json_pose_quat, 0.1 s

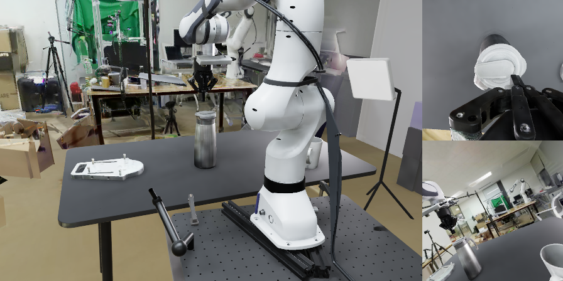R 514 129 298, 0 2 -100, -21 98 2, 0. Camera -774 403 587, 91 -22 -34, -23 -97 2
{"arm": {"position": [0.514, 0.129, 0.298], "rotation": [0.002, 0.108, -0.994, -0.008], "gripper": 0.000}}

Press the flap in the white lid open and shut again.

{"arm": {"position": [0.515, 0.129, 0.297], "rotation": [0.000, 0.110, -0.994, -0.002]}}
